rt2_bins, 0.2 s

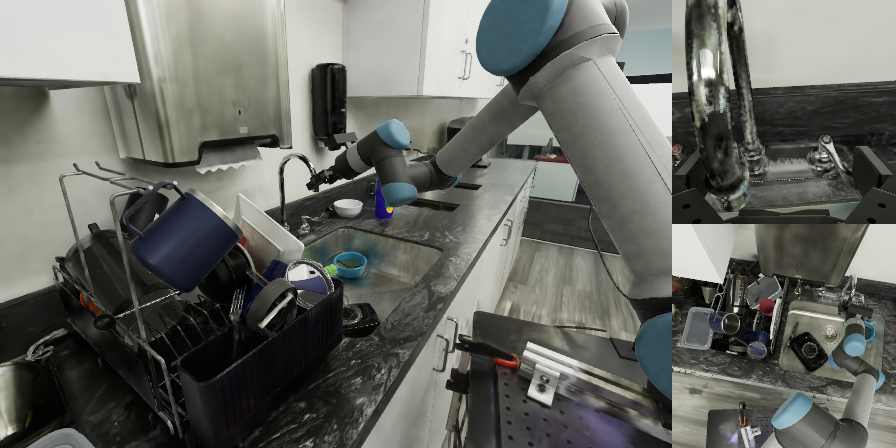R 816 -177 212, 85 -7 -53, -9 -100 0, 82. Camera 242 564 432, 54 -77 -35, -82 -57 -1

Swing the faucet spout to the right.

0 129 119 128 128 128 128 8
